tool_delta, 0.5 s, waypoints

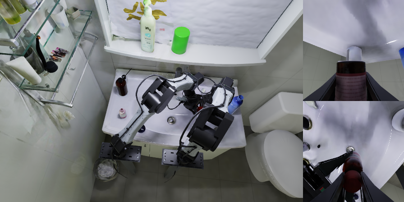R 302 830 412, -5 97 22, 26 22 -94, 24. L 282 901 424, 45 78 -44, 66 4 75, 38. Camera 1031, 1 88 48, 100 -2 0

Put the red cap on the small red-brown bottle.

R500506508475502613496 L499501499499499499481
